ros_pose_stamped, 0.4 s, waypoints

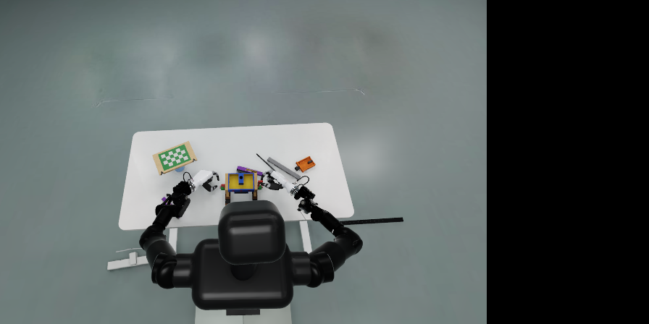R 426 -90 123, -3 100 0, 100 3 0, 6, tips -44 128 181, -48 159 201, -49 123 148, -68 130 138, -88 137 128. L 466 131 18, -10 -78 -62, 96 -23 13, 27, tips 36 112 189, 39 176 200, 43 125 148, 65 130 140, 85 134 133. Camera -90 -7 1309, 47 0 -88, -1 -100 0
right_pose: {position: {x: 0.4261, y: -0.0897, z: 0.1226}, orientation: {x: -0.493, y: -0.508, z: -0.494, w: 0.505}}
right_gripper: {position: 0.0061}
right_thumb: {thumb_x: -0.0444, thumb_y: 0.1277, thumb_z: 0.1810}
right_index: {index_x: -0.0484, index_y: 0.1592, index_z: 0.2007}
right_middle: {middle_x: -0.0492, middle_y: 0.1234, middle_z: 0.1485}
right_ring: {ring_x: -0.0683, ring_y: 0.1300, ring_z: 0.1377}
right_little: {little_x: -0.0875, little_y: 0.1368, little_z: 0.1278}
left_pose: {position: {x: 0.4657, y: 0.1306, z: 0.0175}, orientation: {x: 0.724, y: 0.534, z: -0.303, w: 0.315}}
left_gripper: {position: 0.0268}
left_thumb: {thumb_x: 0.0361, thumb_y: 0.1123, thumb_z: 0.1891}
left_index: {index_x: 0.0389, index_y: 0.1758, index_z: 0.2004}
left_middle: {middle_x: 0.0433, middle_y: 0.1250, middle_z: 0.1477}
left_ring: {ring_x: 0.0646, ring_y: 0.1302, ring_z: 0.1405}
left_little: {little_x: 0.0854, little_y: 0.1342, little_z: 0.1330}

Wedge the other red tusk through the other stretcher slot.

right_pose: {position: {x: 0.4259, y: -0.0869, z: 0.1197}, orientation: {x: -0.494, y: -0.508, z: -0.493, w: 0.505}}
right_gripper: {position: 0.0000}
right_thumb: {thumb_x: -0.0444, thumb_y: 0.1271, thumb_z: 0.1813}
right_index: {index_x: -0.0484, index_y: 0.1600, index_z: 0.2009}
left_pose: {position: {x: 0.4655, y: 0.1303, z: 0.0174}, orientation: {x: 0.723, y: 0.534, z: -0.303, w: 0.315}}
left_gripper: {position: 0.0326}
left_thumb: {thumb_x: 0.0361, thumb_y: 0.1127, thumb_z: 0.1890}
left_index: {index_x: 0.0390, index_y: 0.1756, index_z: 0.2004}
